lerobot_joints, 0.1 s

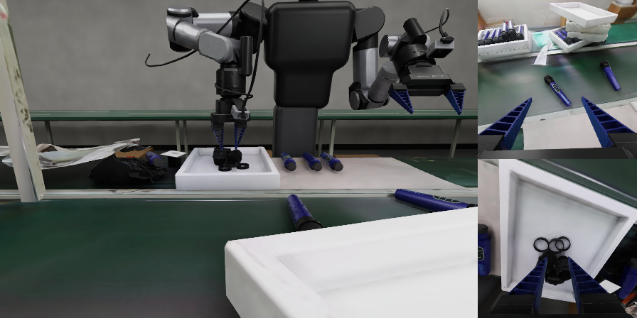R joints -55 -75 66 -115 -73 73 -55, 292 -284 94, 2 0 -100, 36 -93 1, 44. L joints -8 8 8 -137 14 84 91, 438 228 219, 79 -10 -60, -12 -99 1, 103. Camera 1073 -229 262, -97 -3 -26, -3 100 0
{"right_j1.pos": -54.5, "right_j2.pos": -75.2, "right_j3.pos": 65.7, "right_j4.pos": -115.5, "right_j5.pos": -73.2, "right_j6.pos": 72.5, "right_j7.pos": -55.2, "right_grip.pos": 43, "left_j1.pos": -7.9, "left_j2.pos": 8.2, "left_j3.pos": 7.6, "left_j4.pos": -136.9, "left_j5.pos": 13.5, "left_j6.pos": 84.2, "left_j7.pos": 91.5, "left_grip.pos": 100}

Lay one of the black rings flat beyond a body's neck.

{"right_j1.pos": -52.6, "right_j2.pos": -74.6, "right_j3.pos": 66.7, "right_j4.pos": -111.1, "right_j5.pos": -72.2, "right_j6.pos": 69.5, "right_j7.pos": -58.4, "right_grip.pos": 12, "left_j1.pos": -7.9, "left_j2.pos": 8.2, "left_j3.pos": 7.6, "left_j4.pos": -136.9, "left_j5.pos": 13.5, "left_j6.pos": 84.2, "left_j7.pos": 91.5, "left_grip.pos": 100}
